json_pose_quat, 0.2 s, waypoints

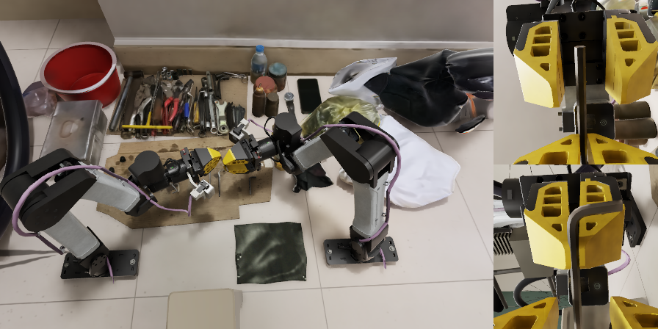R 215 1 168, -38 92 0, 1 1 -100, 30. L 238 32 173, 39 -92 -1, 3 2 -100, 4. Camera -180 -24 863, 49 -3 -87, -5 -100 1
{"right": {"position": [0.215, 0.001, 0.168], "rotation": [0.695, -0.692, -0.143, 0.135], "gripper": 0.030}, "left": {"position": [0.238, 0.032, 0.173], "rotation": [0.150, -0.129, 0.697, -0.689], "gripper": 0.004}}

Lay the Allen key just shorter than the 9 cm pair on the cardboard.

{"right": {"position": [0.217, 0.010, 0.171], "rotation": [0.695, -0.690, -0.149, 0.137], "gripper": 0.031}, "left": {"gripper": 0.001}}
